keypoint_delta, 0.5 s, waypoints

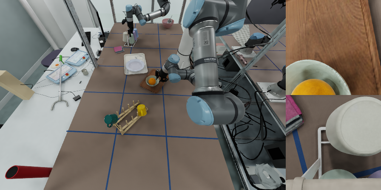R -161 763 1518, 0 100 -1, 28 1 96, 71. L 144 790 730, -24 94 23, 69 33 -64, 33. Camera 914, -1 82 57, 100 1 0

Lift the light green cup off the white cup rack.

R497515500510501539488500463 L500500500496499503503501497
